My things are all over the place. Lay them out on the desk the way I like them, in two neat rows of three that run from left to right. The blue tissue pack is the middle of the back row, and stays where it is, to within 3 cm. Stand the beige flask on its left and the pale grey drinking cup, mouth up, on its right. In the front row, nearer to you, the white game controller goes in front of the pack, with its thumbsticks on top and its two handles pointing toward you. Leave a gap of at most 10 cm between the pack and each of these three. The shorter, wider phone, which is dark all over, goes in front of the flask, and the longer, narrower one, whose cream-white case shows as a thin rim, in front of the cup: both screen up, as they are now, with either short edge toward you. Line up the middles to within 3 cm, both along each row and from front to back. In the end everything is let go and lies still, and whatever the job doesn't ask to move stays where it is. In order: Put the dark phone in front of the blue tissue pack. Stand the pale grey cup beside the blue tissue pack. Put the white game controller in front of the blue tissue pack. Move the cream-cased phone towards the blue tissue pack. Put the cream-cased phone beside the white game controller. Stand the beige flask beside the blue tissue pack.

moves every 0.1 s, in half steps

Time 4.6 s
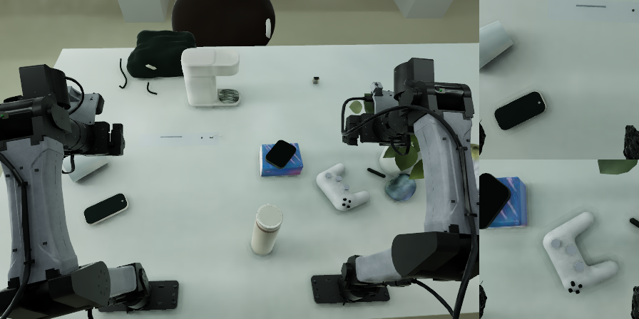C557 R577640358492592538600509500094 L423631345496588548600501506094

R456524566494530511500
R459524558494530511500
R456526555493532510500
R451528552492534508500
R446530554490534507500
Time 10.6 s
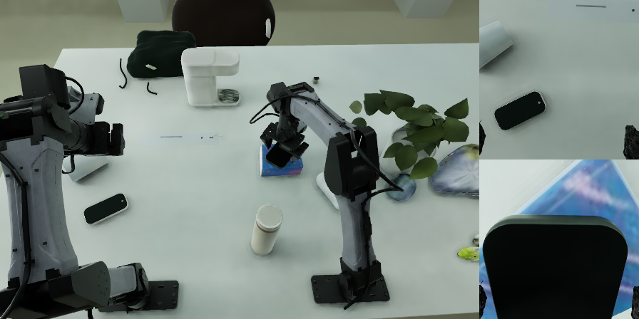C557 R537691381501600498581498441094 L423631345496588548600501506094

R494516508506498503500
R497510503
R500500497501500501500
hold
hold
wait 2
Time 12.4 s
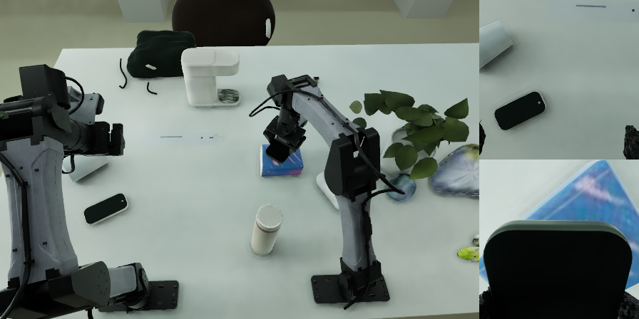C557 R536683382499600502581502441070 L423631345496588548600501506094

R506398486506500503490
R508438480
R506456486
R503474494501500501490
R503478497
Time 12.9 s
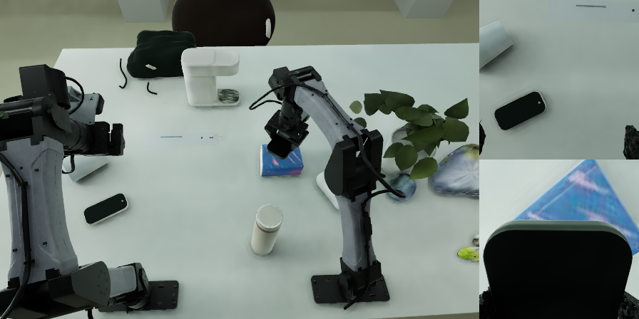C557 R536677381500600501581501441070 L423631345496588548600501506094

R501476499
R501476499
R501476499
R501476499
R500476500
R500476500
R500476500
R499476501
R499476501
R499476501
R499476501
R500476503
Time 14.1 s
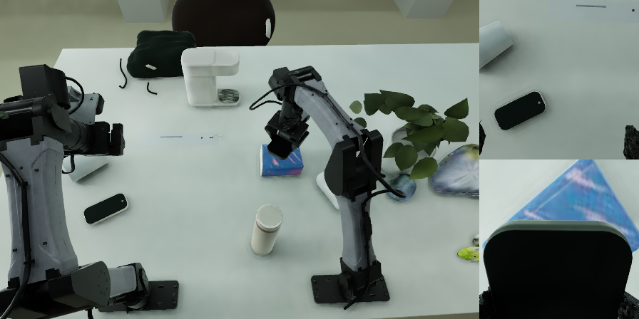C557 R537677380500600500581500441070 L423631345496588548600501506094

R500476503
R499478501
R499482501
R499482501
R499482501
R499482501
R499482501
R499482501
R499484501
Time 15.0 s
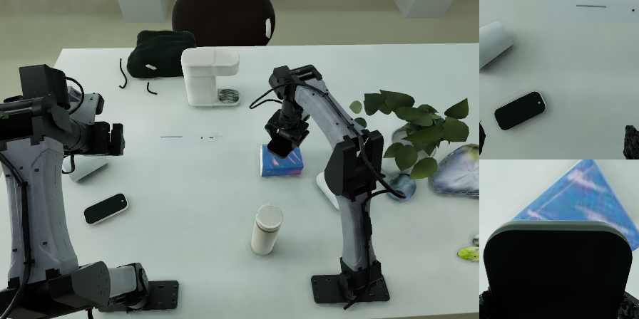C557 R536676381499600501581501441070 L423631345496588548600501506094

R500486500
R500490500
R499494499
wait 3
R483504489500492500490
R466506477497484500490
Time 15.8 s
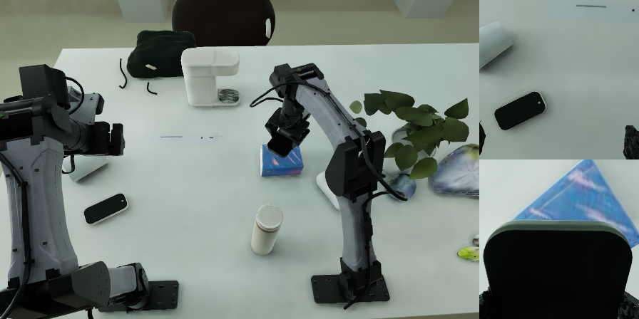C557 R536675381499600502581502441070 L423631345496588548600501506094

R442510465497474500490
R425516456496466499490
R443520463496472499490
R443524469497472500490
R438530472499472499490
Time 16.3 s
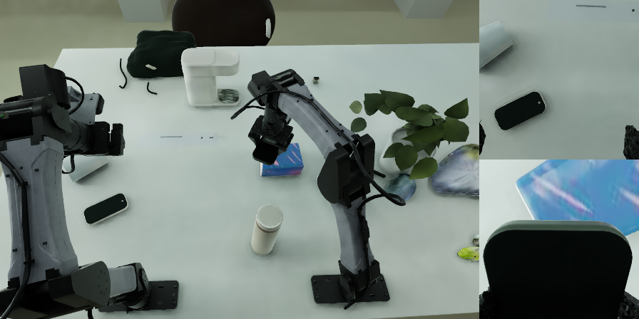C557 R524674374499600502590502455070 L423631345496588548600501506094

R426530475501468501490
R415522466504466504490
R414518462508464506490
R419512459510464507490
R445508476510474507490
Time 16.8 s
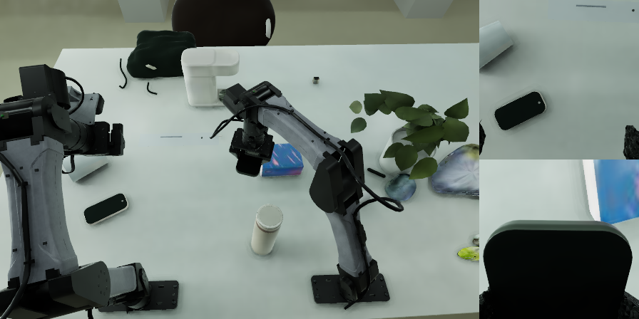C557 R509675363498600503597503476070 L423631345496588548600501506094

R453518473507478507490
R456534465504478504490
R455552449501474501490
R458544463503478503490
R460548460504478504490
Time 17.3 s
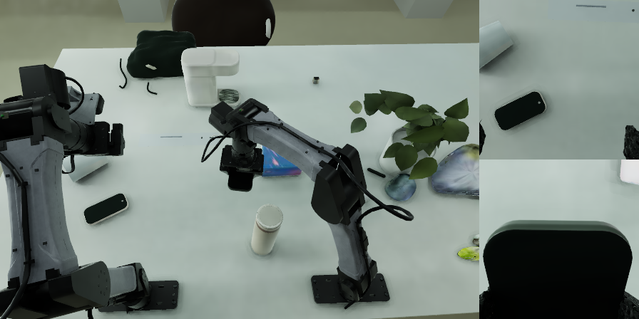C557 R503680353498600502599502490070 L423631345496588548600501506094

R469550460504482504490
R473560451503480503490
R475548466501484504490
R477558472503486506490
R483564480504488507490
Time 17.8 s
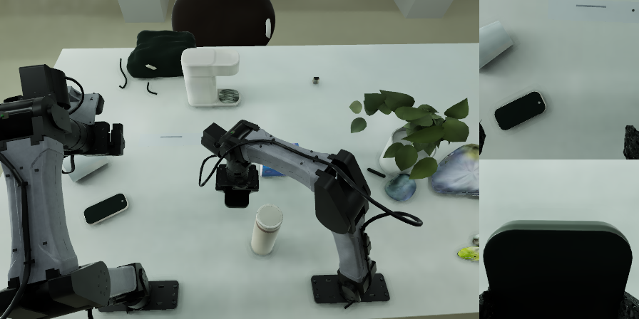C557 R501688343499600501600501499070 L423631345496588548600501506094

R489562483503490506490
R486562492501492504490
R480556500503494506490
R484558501501494504490
R490560501
